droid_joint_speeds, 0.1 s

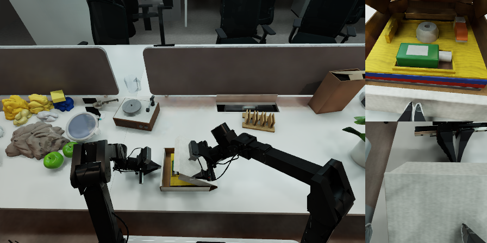R joints 37 108 80 -34 -41 -44, 285 56 146, -12 76 -64, 99 9 -8, 80. L joints 11 118 63 -44 67 102, 340 208 41, 11 -92 -38, -99 -12 0, 0. Camera -66 76 819, 66 3 -75, 2 -100 -2

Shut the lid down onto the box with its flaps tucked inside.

[0.11, 0.11, 0.00, 0.19, 0.11, 0.17, 0.07, 0.00, 0.00, 0.00, 0.00, 0.00, 0.00, 1.00]
